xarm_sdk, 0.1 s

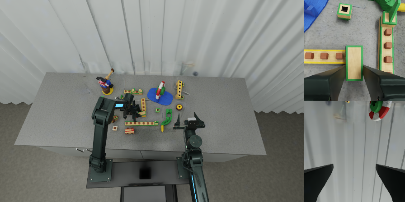R 245 -253 305, 100 1 -4, -1 100 -2, 86. L 374 34 34, 2 -50 -86, -100 -5 1, 31. Camera -93 -45 1137, 46 -1 -89, -3 -100 -1
right.set_servo_cartesian([244.9, -253.1, 305.4, -155.0, 87.4, -154.5])
right.set_gripper_position(850)
left.set_servo_cartesian([374.3, 33.7, 33.9, 179.4, -30.3, -86.8])
left.set_gripper_position(306)

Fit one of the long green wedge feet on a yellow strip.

left.set_servo_cartesian([370.3, 39.2, 23.1, 178.9, -28.3, -86.2])
left.set_gripper_position(153)
